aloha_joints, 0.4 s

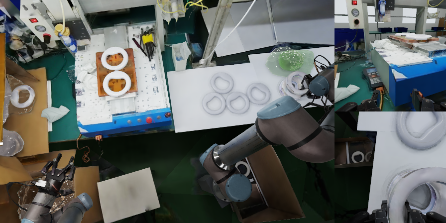R joints 8 -65 91 -116 -90 24, 216 -913 101, 0 1 -100, 96 -28 0, 28. L joints 96 -69 141 -224 -134 -159, 495 307 184, 71 -62 -35, -66 -75 0, 55. Camera 197 -60 1220, 24 -14 -96, -49 -87 0
[1.672, -1.203, 2.455, -3.905, -2.332, -2.780, 0.63, 0.131, -1.127, 1.591, -2.021, -1.563, 0.423, 0.32]

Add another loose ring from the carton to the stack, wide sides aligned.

[1.669, -1.199, 2.442, -3.891, -2.320, -2.786, 0.63, 0.125, -1.117, 1.585, -2.025, -1.562, 0.435, 0.00]
